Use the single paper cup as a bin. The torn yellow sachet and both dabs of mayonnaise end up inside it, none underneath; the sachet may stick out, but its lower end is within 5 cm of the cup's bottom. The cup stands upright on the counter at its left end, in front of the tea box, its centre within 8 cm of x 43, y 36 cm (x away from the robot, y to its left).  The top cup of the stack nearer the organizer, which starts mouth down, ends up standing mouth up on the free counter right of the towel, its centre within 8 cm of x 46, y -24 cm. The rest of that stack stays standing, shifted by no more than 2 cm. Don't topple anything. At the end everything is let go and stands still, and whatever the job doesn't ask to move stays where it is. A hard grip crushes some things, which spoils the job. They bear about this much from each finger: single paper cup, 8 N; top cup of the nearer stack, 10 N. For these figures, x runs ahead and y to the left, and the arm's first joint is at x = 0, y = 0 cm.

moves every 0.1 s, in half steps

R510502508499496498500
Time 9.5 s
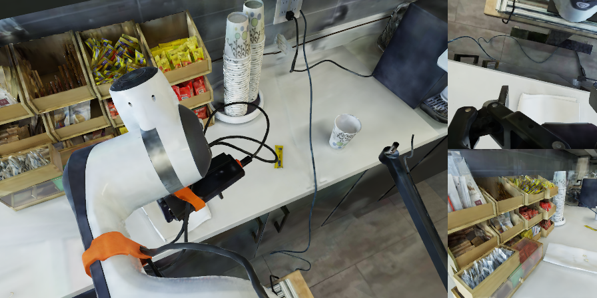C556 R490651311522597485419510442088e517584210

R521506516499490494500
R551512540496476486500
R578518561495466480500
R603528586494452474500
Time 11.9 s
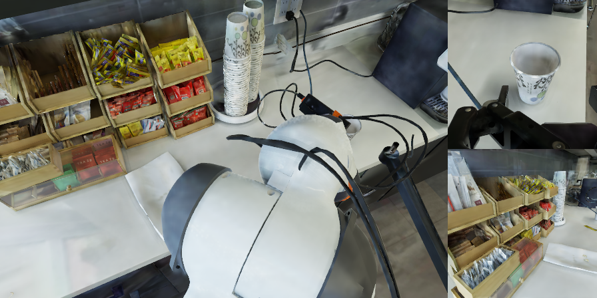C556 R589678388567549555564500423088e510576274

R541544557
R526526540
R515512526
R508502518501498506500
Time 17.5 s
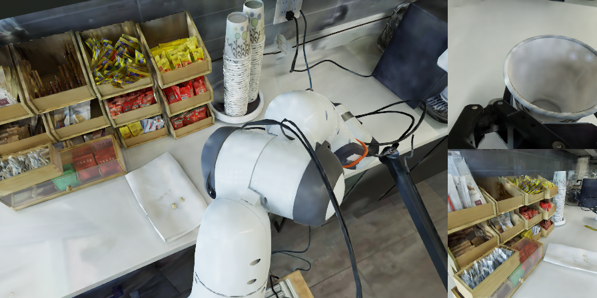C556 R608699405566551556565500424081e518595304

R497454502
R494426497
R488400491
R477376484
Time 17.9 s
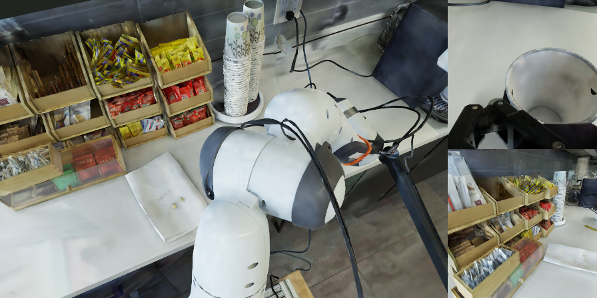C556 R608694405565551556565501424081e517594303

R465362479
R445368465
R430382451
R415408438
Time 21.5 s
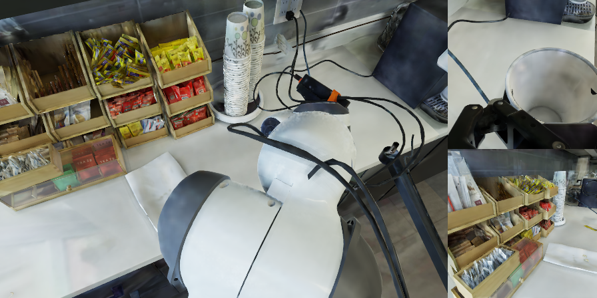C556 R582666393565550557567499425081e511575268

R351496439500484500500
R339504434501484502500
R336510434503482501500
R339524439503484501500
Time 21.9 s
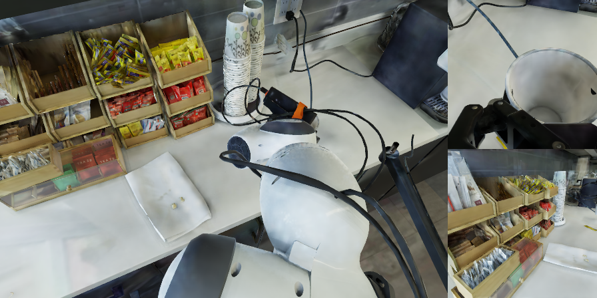C556 R559669385560551562573499431081e514573252

R342534444502484499500
R344542452502484499500
R349548459504484500500
R351546462505486501500
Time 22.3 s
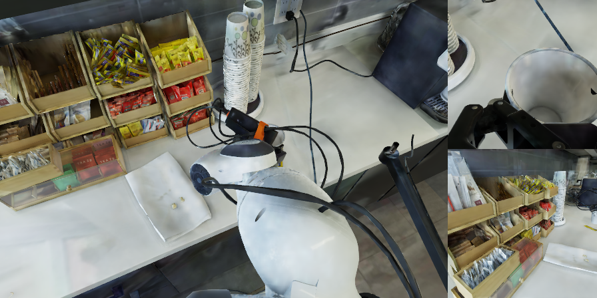C556 R534677378554551567579497439081e515573245

R350542465506486503500
R345532465506486503500
R343522465506484503500
R340510464506484503500
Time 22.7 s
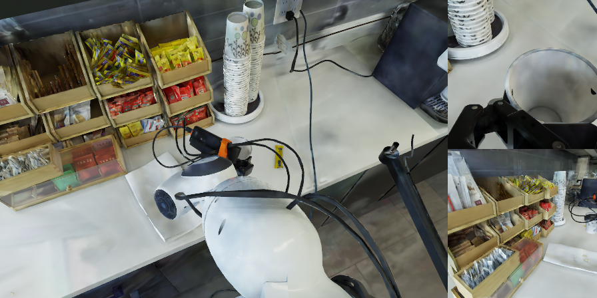C556 R510683372547551572585497447081e513573244

R340504464506482503500
R340500464506482503500
R338500465506482503500
R335500464505482504500
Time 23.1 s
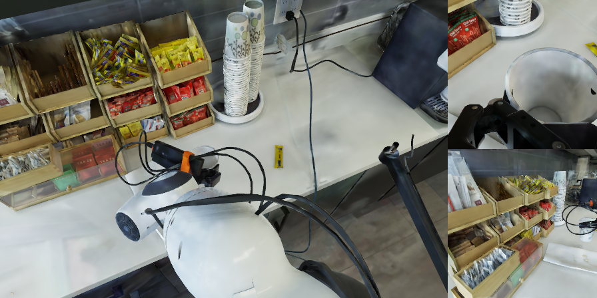C556 R485684365539551577590497456081e511573244

R334502465505482504500
R333504463505480504500
R333508463505480504500
R332510462505476504500
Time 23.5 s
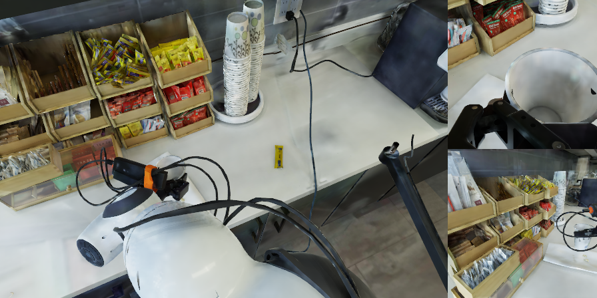C556 R461684356529551581595498468081e509572245

R329508461503474505500
R328508455502472503500
R326506451502470503500
R324506448502470503500
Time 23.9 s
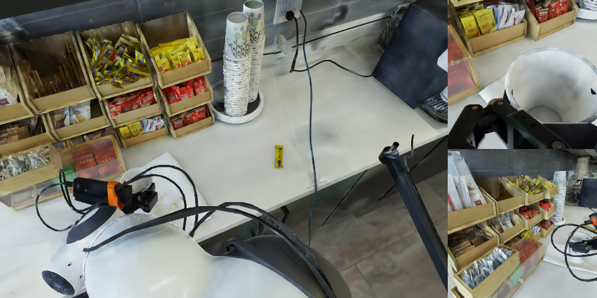C556 R441684348517550585598498482081e505572247

R323508446500470504500
R323510446500470504500
R322510444499468505500
R321516443499468505500
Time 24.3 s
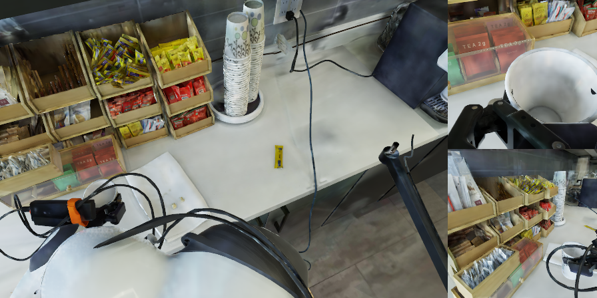C556 R416683337500549587600497502081e498572249

R321520443499470505500
R333534447497474506500
R344548455496478505500
R373566470497486506500
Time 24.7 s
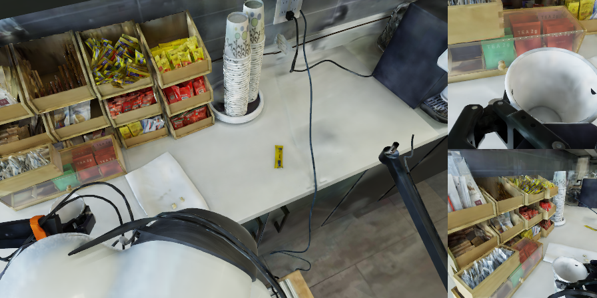C556 R396685328488550586599497515081e489572252

R396578480497492506500
R422580493500496507500
R436576498500498507500
R448560503500498507500
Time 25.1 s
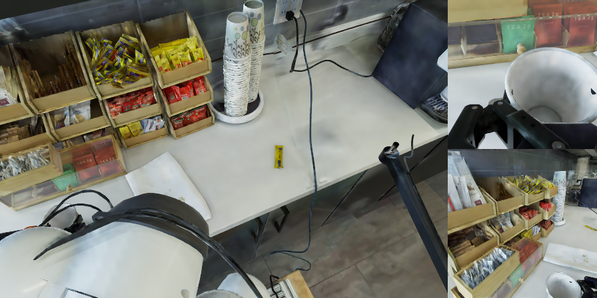C556 R390694325487550585598496517081e479575257

R455544503500498507500
R460528503501498509500
R462518502499498510500
R463514501499498510500
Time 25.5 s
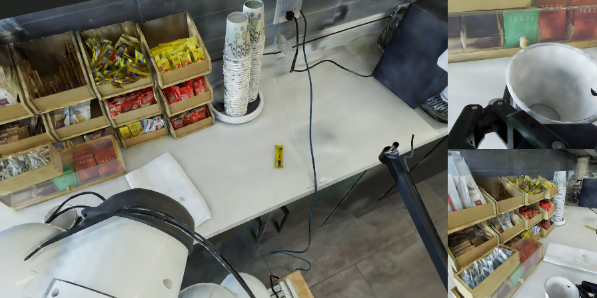C556 R389697326487550585598496517081e475576259

R466512501499498510500
R466512501499498510500
R468514500499498510500
R468514500501498509500
R468514500501498509500
R468514500500498507500
R468514500498498508500
R468512500498498508500
R468512500498498508500
R468512500498498508500
R468514500498498508500
R468514500498498508500
R470514501500498507500
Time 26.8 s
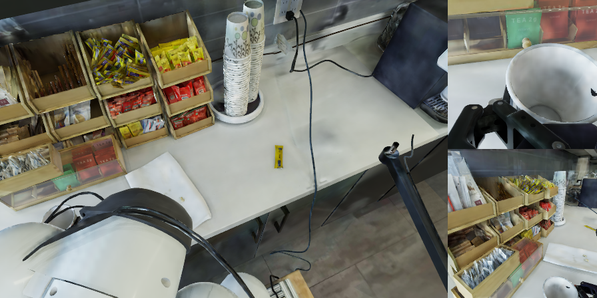C556 R387697325487550585598497517081e475576259

R475514501500498507500
R478512501500498507500
R478510501499498505500
R479510500
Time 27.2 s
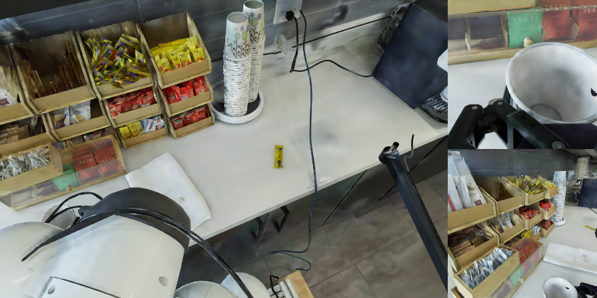C556 R387698325486550585598497517081e474576259

R479510500
R479510500
R479510500
R479510500
R482510501
R488510503
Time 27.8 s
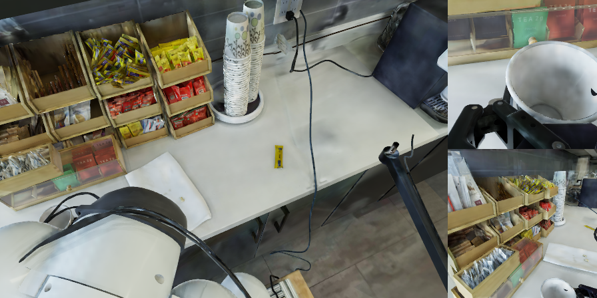C556 R385698325485550585598499518081e473577260

R493508504
R498504504
hold
hold
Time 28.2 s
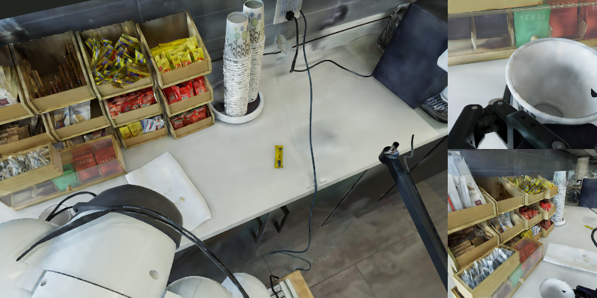C556 R384699326485550585598500518081e472577261

R502496496
R502498496
R503498498
R503498498
R503498498
R503498498
R503498498
R503498498
R503498498
R503498498
R503498498
R504496495500500500507
R505496493500500500507
R509492476500500500506
R513490460
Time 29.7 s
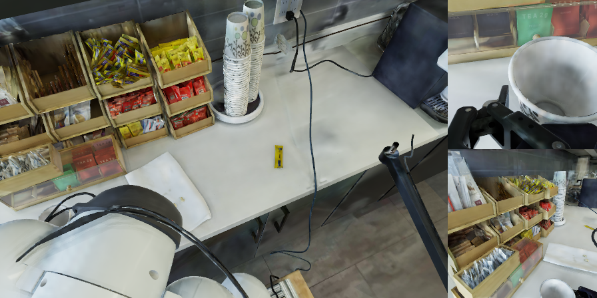C556 R383699324484550585598500519088e472577260

R518474436
R527458419
R533428418501506502500
R542404425502508499500
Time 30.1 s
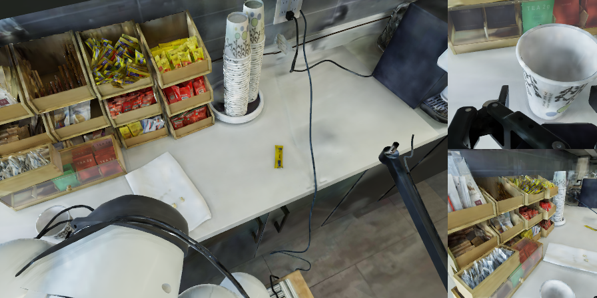C556 R384697315483552583598502519088e475576257

R566400454495520503460
R588404481486532508460
R621430517471550514460
R644456541459564521460
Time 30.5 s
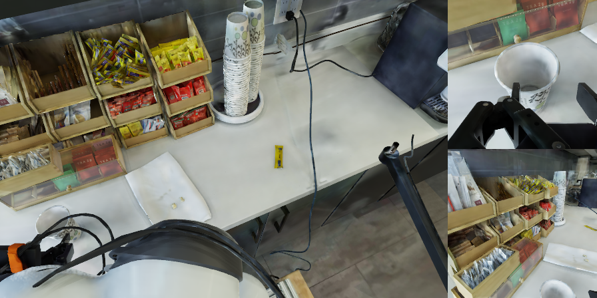C556 R394684311494559581599510500062e491572248

R657480559449572528463
R661494566444576531473
R660504564441576534482
R654510558440578535492
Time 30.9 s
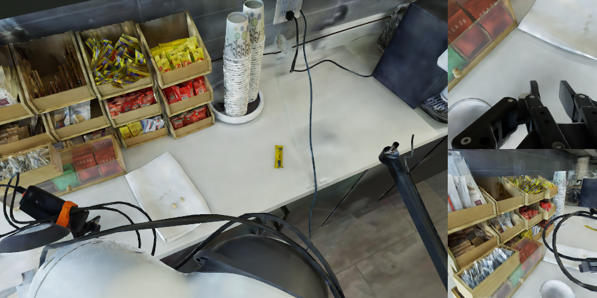C556 R417682323512579561588520456030e505572245

R649524552439578538500
R641534547439578538500
R635548544439578538500
R627556544437576539500
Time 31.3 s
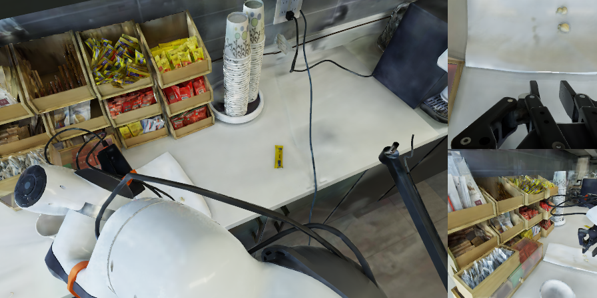C556 R439686333514595529556516419030e513573245

R614562540444568535500
R601566538449560532500
R572568532462544522500
R551570528472528516500
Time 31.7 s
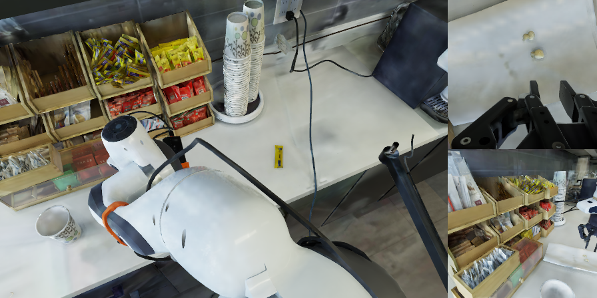C556 R457694339503600504525503403030e514573249

R524560518483514507500
R509548511488504503500
R498532504491500501500
R494520501493496500500
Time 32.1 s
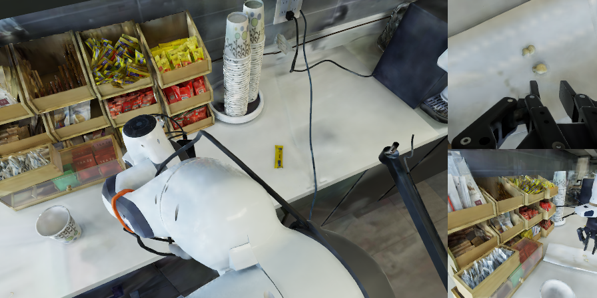C556 R460700341501600500520500402030e511573253

R494512501494496501500
R493508500494496501500
R493508500494496501500
R493508500494496501500
R494508497494496501500
R494508497494496501500
R494508497494496501500
R494508497494496501500
R494508497494496501500
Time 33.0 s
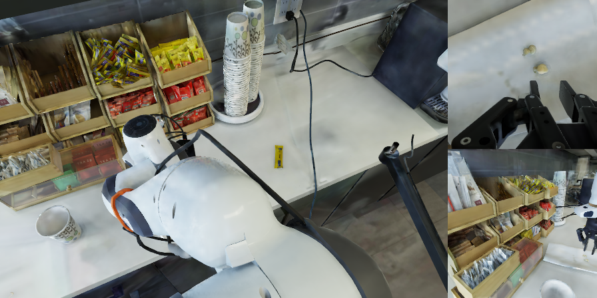C556 R460700341501600500520500402030e511572254

R495506499494498501500
R496506500
R496502500
hold
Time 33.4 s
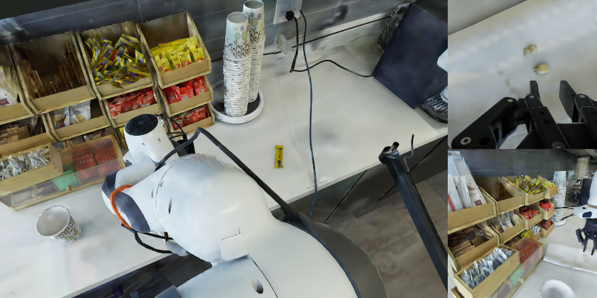C556 R459701342500600498521498402030e509572255

R496500498
R498500497
R498500497
R498500497
R497498495
R498498497
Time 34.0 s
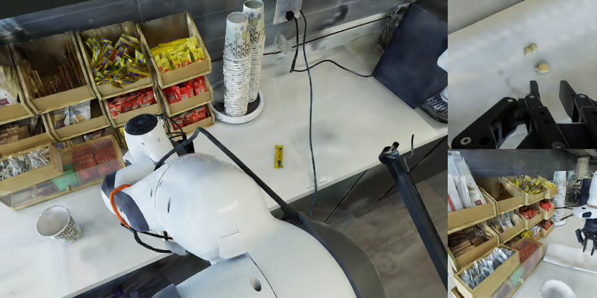C556 R459702342500600498521498402030e509572256

R500498496
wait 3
R502502496499514498500
R504506495499528498500
R507510496499542498500
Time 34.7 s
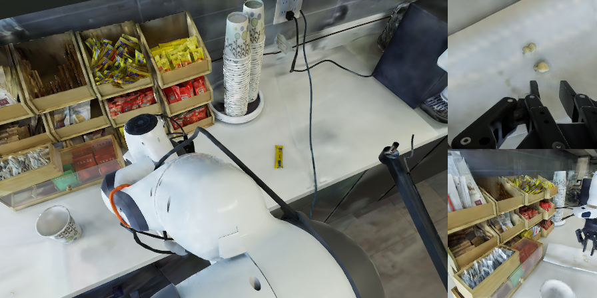C556 R459702342500600498517498402030e509572256

R509514495499548498500
R510514497499552498500
R510516497502552499500
R508516498502554499500
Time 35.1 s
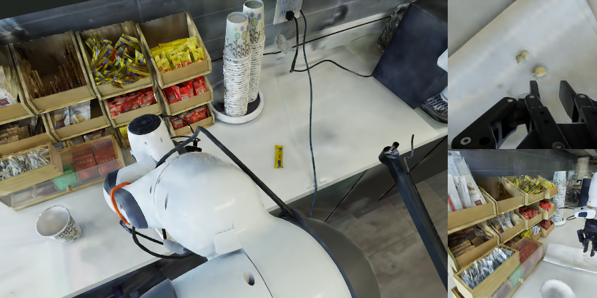C556 R460703341500600496495496400030e508572256

R507516496503554498500
R507518496503554498500
R506520494504554500500
R504520495503554501500
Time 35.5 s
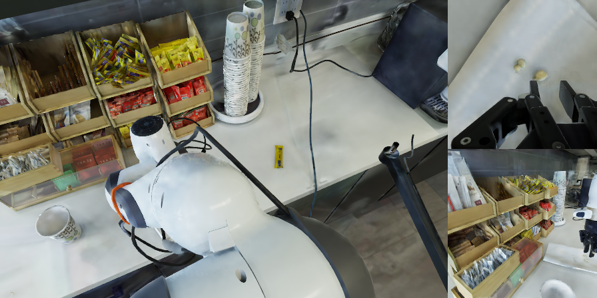C556 R461705341500600496470496405030e507572257

R503520494503554501500
R501520495504554500500
R502518496503554498500
R501520495503554498500
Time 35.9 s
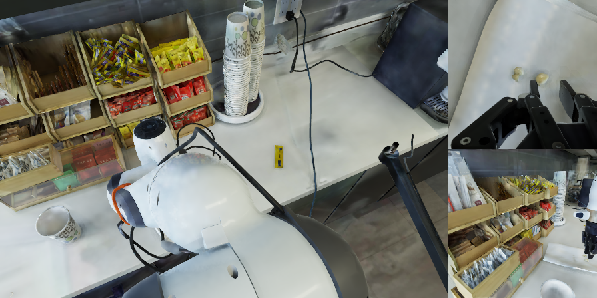C556 R461707341499600496445496417030e505572257

R501518495503554501500
R501520495504554500500
R502520496504554500500
R501522495503540498500
